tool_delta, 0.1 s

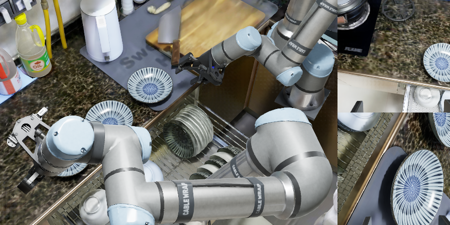R 56 1227 1042, -67 73 9, -73 -68 10, 74. L -299 917 496, -42 87 26, 55 1 84, 88. Camera 1337, 0 81 58, 100 0 0

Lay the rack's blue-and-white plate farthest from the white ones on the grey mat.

R502504488500500500513 L500500500500500500501
